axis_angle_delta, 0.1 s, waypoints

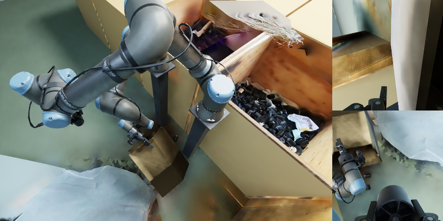R -590 162 963, 6 -6 -100, -97 23 -7, 47. L -316 -55 466, 25 -86 -44, 15 48 -86, 25. Camera -449 -400 1674, 31 38 -87, 78 -63 0

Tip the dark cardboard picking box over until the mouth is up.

right position: 0.0 0.0 0.0; gripper: 0.7
left position: -0.1 -4.0 1.6; rotation: 1.00 0.09 0.03 4.8; gripper: 2.4
